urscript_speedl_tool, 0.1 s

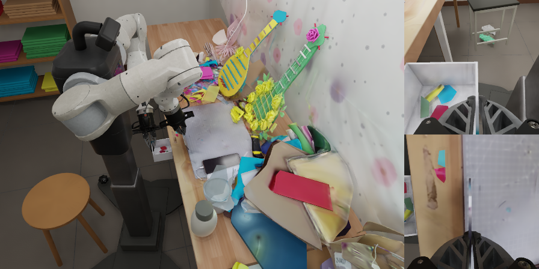R -85 879 868, 25 97 6, 94 -26 21, 2. L -230 968 866, 18 62 -77, -97 0 -23, 3. Camera 945, 0 71 70, 100 0 0

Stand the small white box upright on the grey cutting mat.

speedl(in_tool([0.063, -0.024, 0.004, 0.00, 0.00, 0.00]), a=5) # right
rq_move(255) # right
speedl(in_tool([-0.015, 0.001, -0.024, 0.00, 0.00, 0.00]), a=5) # left
rq_move(255) # left
